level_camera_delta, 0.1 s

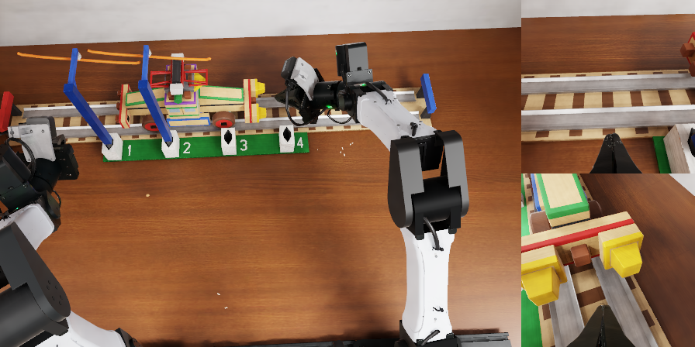R 42 827 514, -83 50 26, 30 0 96, 0. L -412 797 395, -3 47 88, 100 -1 4, 0. Camera 899, 0 93 37, 100 0 0

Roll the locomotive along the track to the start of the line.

R479508498499501499500 L500500500500500500500
